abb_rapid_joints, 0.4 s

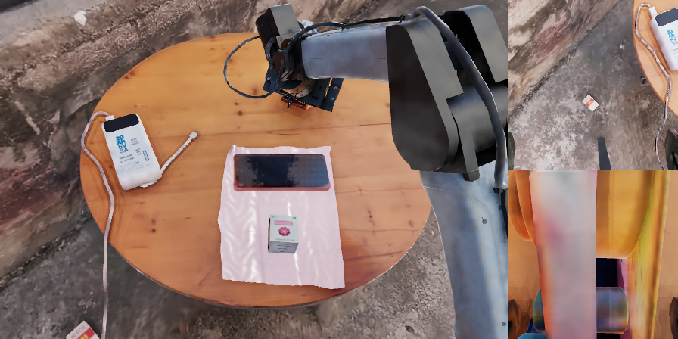R joints 19 138 103 -23 34 39, 564 -219 31, 59 -38 -71, -52 -86 4, 97. L joints 12 76 98 -84 6 12, 272 348 319, 47 -2 -88, -3 -100 0, 98. Camera 6 -31 529, 58 -9 -81, -10 -99 5
T_ROB_R: MoveAbsJ [18.5,138.2,103.1,-23.4,33.6,38.9], vmax, fine, tool0;
T_ROB_R: g_MoveTo 97.2;
T_ROB_L: MoveAbsJ [11.7,75.8,97.8,-84.1,6.4,12.0], vmax, fine, tool0;
T_ROB_L: g_MoveTo 98.2;

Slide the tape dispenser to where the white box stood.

T_ROB_R: MoveAbsJ [18.2,139.3,104.3,-23.2,32.0,38.3], vmax, fine, tool0;
T_ROB_R: g_MoveTo 98.2;
